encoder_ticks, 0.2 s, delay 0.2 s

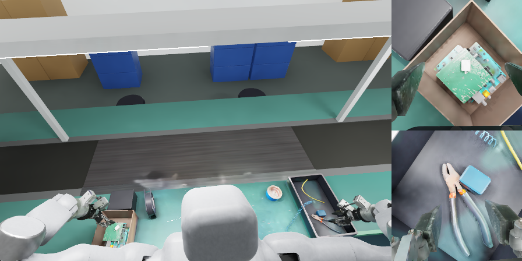R joints -38 -16 -48 67 60 16 -54, 231 -700 81, 28 25 -93, 66 -75 0, 52. L joints 63 46 15 -110 -74 -5 39, 292 475 199, 22 -26 -94, -76 -66 0, 88. Camera -124 46 1228, 68 -3 -73, -7 -100 -2
1618,1869,1503,2807,2733,2236,1436,52,2764,2570,2214,798,1205,1992,2494,88

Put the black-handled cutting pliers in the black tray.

1615,1797,1586,2835,2742,2190,1358,88,2764,2570,2214,798,1205,1992,2494,88
